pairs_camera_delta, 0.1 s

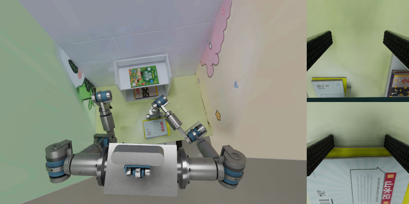R 10 139 1371, 1 31 95, 99 -14 4, 80. L -334 93 1227, 1 33 94, -14 -93 33, 81. Camera 1349, -1 -32 -95

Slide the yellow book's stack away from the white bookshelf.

R: position x=+8 y=+22 z=-6 rotation rx=+0.2 ry=+0.3 rz=-0.3 grip=+1 | L: grip=-1
